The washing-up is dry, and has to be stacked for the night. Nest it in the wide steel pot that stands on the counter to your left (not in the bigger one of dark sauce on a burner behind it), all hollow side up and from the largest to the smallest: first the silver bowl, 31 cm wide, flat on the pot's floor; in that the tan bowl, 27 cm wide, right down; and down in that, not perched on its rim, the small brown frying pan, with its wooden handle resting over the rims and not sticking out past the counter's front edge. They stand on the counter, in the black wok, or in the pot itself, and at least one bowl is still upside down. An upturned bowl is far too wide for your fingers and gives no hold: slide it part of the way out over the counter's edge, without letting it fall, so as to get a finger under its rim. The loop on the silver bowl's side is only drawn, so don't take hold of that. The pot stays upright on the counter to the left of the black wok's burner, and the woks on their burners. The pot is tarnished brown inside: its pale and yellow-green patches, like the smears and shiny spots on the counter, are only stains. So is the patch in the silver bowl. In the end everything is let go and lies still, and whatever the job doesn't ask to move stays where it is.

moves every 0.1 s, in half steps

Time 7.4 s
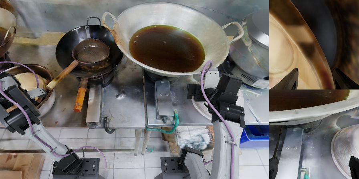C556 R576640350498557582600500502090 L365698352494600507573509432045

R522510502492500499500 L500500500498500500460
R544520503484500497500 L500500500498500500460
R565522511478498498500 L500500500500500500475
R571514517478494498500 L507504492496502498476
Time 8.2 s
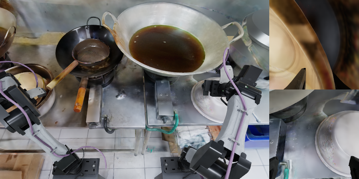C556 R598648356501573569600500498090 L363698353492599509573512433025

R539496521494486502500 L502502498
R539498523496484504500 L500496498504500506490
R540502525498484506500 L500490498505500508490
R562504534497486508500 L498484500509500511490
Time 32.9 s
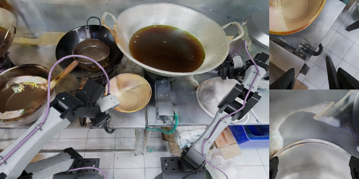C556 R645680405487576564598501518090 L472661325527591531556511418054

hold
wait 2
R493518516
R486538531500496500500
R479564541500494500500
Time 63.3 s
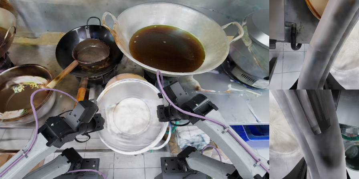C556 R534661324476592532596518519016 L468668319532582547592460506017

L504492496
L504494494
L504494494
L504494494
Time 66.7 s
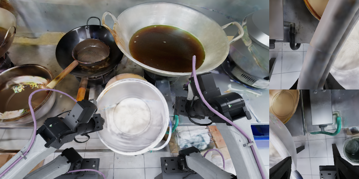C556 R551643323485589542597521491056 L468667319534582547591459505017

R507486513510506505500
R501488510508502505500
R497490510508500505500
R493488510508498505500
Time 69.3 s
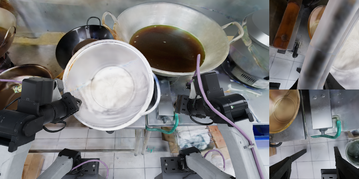C556 R552642324484587546597523489056 L450629322526573563579447529017

L472452528504462468490
L466458530506460470490
L462462529508460472490
L454468529510458475490
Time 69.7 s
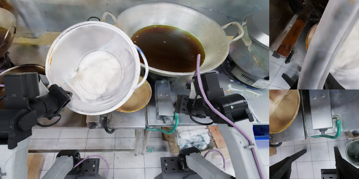C556 R552642324484587546597523489056 L443623325518569571564437545017

L448470530514456479490
L442472528515456483490
L438472526519456487490
L430474521521454491490
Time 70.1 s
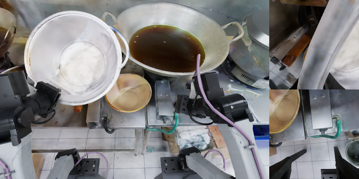C556 R552642324484587546597523489056 L433621327504566575546432557017

L426478519520452495490
L419486514518450497490
L415492506518450501490
L410498498516448503490
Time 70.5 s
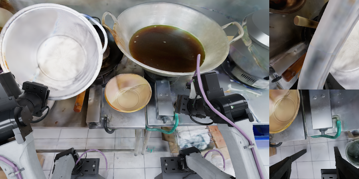C556 R552642324484587546597523489056 L421619327485561578529428563017

L408498494516448505490
L409498490518448507490
L407496485517446509490
L409494480517446509490
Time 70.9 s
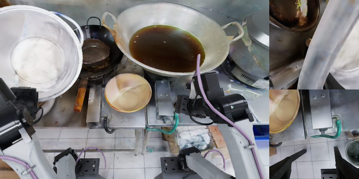C556 R552642324484587546597523489056 L411621324467559574514426566017

L410490474515446509490
L418494470516446503490
L424498467514446497490
L440508468513450489490
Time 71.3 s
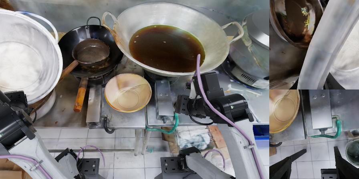C556 R552642324484587546597523489056 L400621318449557564496423564017

L450514468511452481490
L460524473508456474490
L468530474504458468490
L469538478499460462490
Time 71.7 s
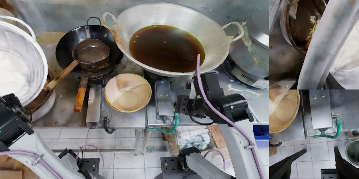C556 R552642324484587546597523489056 L395624313444563554470424557017

L469538482497460462490
L467544490493462461490
L464548495491464461490
L459558507485470461490
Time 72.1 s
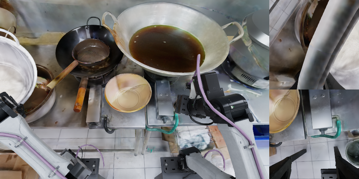C556 R552642324484587546597523489056 L391631314452576544447435554017

L457560517481476463490
L460564531476486464490
L466562534476494470490
L478554531480500477490
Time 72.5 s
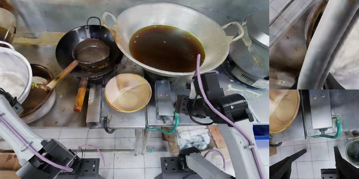C556 R552642324484587546597523489056 L384642321468589532430456556017

L488542523483504483490
L493532516485504487490
L497526514487506489490
L497524508489506491490
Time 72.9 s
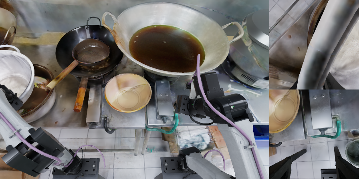C556 R552642324484587546597523489056 L382646326476593528428463559017

L502524504489504491490
L502522500489504491490
L502520500488504493490
L502520500488506493490
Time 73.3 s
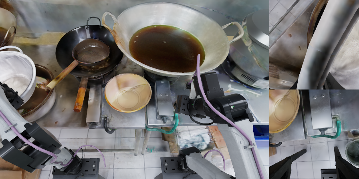C556 R552642324484587546597523489056 L381648329479594527428467561017

L504522498489506491490
L504518496488504493490
L505516490490504495490
L507512486490504497490
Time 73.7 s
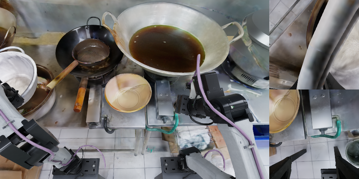C556 R552642324484587546597523489056 L381650330482595526428469562017

L507510484490502497490
L507510484490502497490
L507510484490502497490
L507508484490502497490
L505508488492502497490
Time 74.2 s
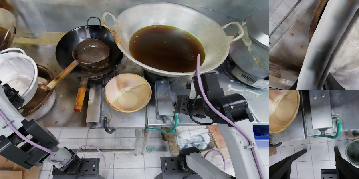C556 R552642324484587546597523489056 L382650329483595524428471563017

L503506490494502500490
L500504494
L498504498
hold
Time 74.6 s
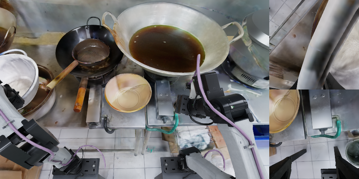C556 R552642324484587546597523489056 L382651328483596523429472564017

hold
hold
L497516514496500498490
L492530528490498495490
L485548547484498493490
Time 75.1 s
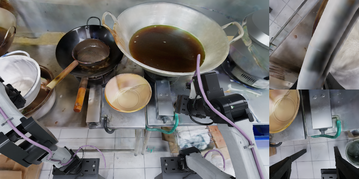C556 R552642324484587546597523489056 L382654331486597519429477567017

L476554558484494493490
L473536546490492497490
L467532544494490500490
L465534544494490502490
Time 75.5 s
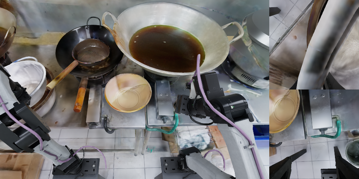C556 R552642324484587546597523489056 L379663338491599510429487569017

L469528536496492502490
L472542532496494500490
L474550522496494498490
L475556514498494500490
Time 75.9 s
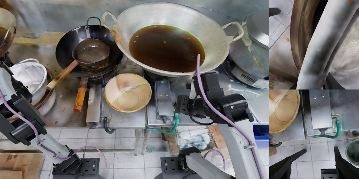C556 R552642324484587546597523489056 L375671344493599507428490569017

L477560508498494500490
L484550499498494500490
L490542497498494500490
L490538495
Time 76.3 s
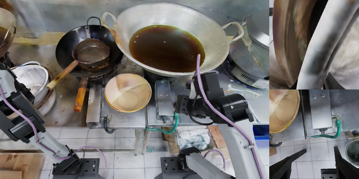C556 R552642324484587546597523489056 L374678346493599507428490569017

L492536493
L495530492
L495526492496494498490
L495524492496494498490
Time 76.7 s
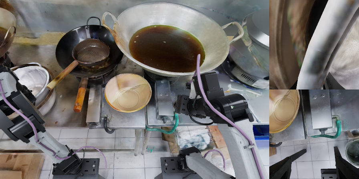C556 R552642324484587546597523489056 L373681346492599508428489569017

L497526490496494498490
L499528488496494498490
L499528486496494498490
L499522486496494498490
